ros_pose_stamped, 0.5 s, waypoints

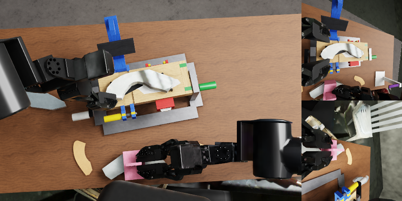R 195 22 299, -4 82 -57, 100 4 0, 7. L 384 83 397, 11 -49 -86, -99 -13 -5, 49. Camera 163 0 1266, 20 -1 -98, -6 -100 0
right_pose: {position: {x: 0.1950, y: 0.0222, z: 0.2995}, orientation: {x: -0.614, y: -0.640, z: -0.319, w: 0.334}}
right_gripper: {position: 0.0070}
left_pose: {position: {x: 0.3842, y: 0.0827, z: 0.3969}, orientation: {x: 0.719, y: -0.643, z: 0.214, w: 0.153}}
left_gripper: {position: 0.0492}

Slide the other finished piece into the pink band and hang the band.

right_pose: {position: {x: 0.1943, y: 0.0221, z: 0.2994}, orientation: {x: -0.617, y: -0.637, z: -0.320, w: 0.332}}
right_gripper: {position: 0.0037}
left_pose: {position: {x: 0.3817, y: 0.0709, z: 0.3936}, orientation: {x: 0.720, y: -0.642, z: 0.210, w: 0.157}}
left_gripper: {position: 0.0508}
